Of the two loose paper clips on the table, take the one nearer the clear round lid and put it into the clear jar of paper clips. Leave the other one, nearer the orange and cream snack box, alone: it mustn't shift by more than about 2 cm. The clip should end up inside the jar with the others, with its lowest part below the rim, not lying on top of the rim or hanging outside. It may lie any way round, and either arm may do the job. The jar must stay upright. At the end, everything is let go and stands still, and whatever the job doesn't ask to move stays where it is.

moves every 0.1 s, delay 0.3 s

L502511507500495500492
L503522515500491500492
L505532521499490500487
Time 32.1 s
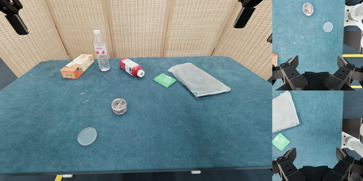C541 R559517310499600503498503400085e560435189 L436518307502600502499502400085e435434189

L505532521499490500493
L504525518500491500495
L504525517500491500492
L504528517500490500492
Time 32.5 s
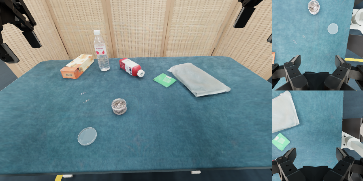C541 R559517310499600503498503400085e560435189 L437529314501600501513501401070e436430198

L504528517500491500495
L504528517500491500493
L503528517500490500493
L503528516500491500494
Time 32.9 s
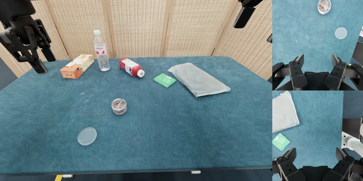C541 R559517310499600503498503400085e560435189 L439540320501600501527501404062e437427211

L504529516500492500492
L504529516500491501492
L503528515500491501495
L502530514499491500496
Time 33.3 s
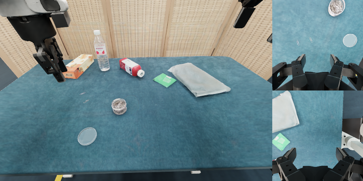C541 R559517310499600503498503400085e560435189 L440550326501600501538501407054e437426224

L501530513500490500500
L502530512500491500500
L503530509500492501500
L502525507500492500500
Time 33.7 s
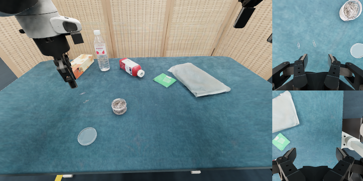C541 R559517310499600503498503400085e560435189 L441562331501600500550500414044e436428238

L500521507500493501500
L500515505500495500500
L500512504500496500500
L500511502500496500500
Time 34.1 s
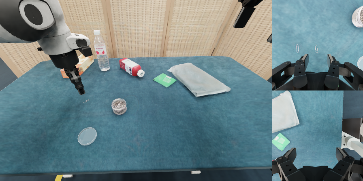C541 R559517310499600503498503400085e560435189 L442575335501600500561500421042e435431251

L500512501500497500500
L500510502500498500500
L500507502500498500500
L500507501500497501500
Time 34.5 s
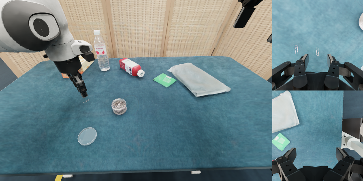C541 R559517310499600503498503400085e560435189 L442580336500600500565500424042e435433256

L501508501
L501509501500498500500
L499505502
L499502502
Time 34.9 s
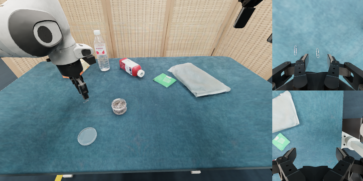C541 R559517310499600503498503400085e560435189 L442582336500600500567500426042e435434259

hold
hold
hold
L499505499500498500482
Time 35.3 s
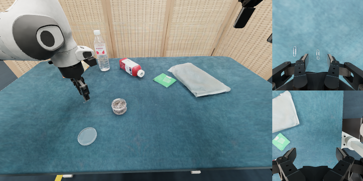C541 R559517310499600503498503400085e560435189 L442584336500600500569500427042e435435261

L499510499500497500482
L499510500500497500485
L499508501500499500486
L499506501500500500492
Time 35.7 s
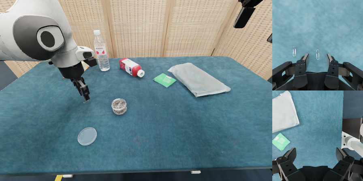C541 R559517310499600503498503400085e560435189 L442585336500600500570500428035e435436261

L499507501500500500494
L500506501
L500504502
L499503501
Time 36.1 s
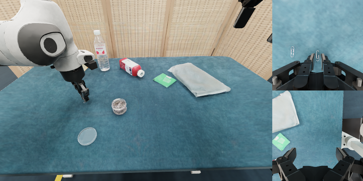C541 R559517310499600503498503400085e560435189 L442588336501600500571499430016e434437264

L499504500
L499503501
hold
L500501501
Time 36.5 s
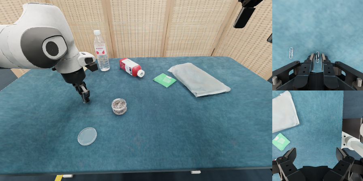C541 R559517310499600503498503400085e560435189 L442590336501600500571499430016e434438265

L500501501501500501484
L500502501501500501484
L500502500500500500487
L500501499500500500493
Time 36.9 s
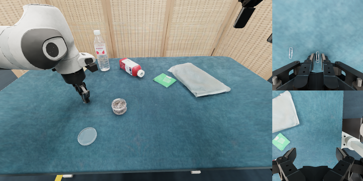C541 R559517310499600503498503400085e560435189 L442590336500600500571500429013e434438266

L500501499500500500493
L500501499500500500493
hold
hold
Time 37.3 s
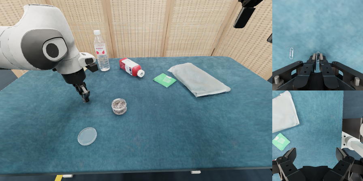C541 R559517310499600503498503400085e560435189 L442590336500600500571500430007e435438265

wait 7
L500498499
L500494499
L504483498
L508472497
L521467493
L531471489
L537480487
L533485488
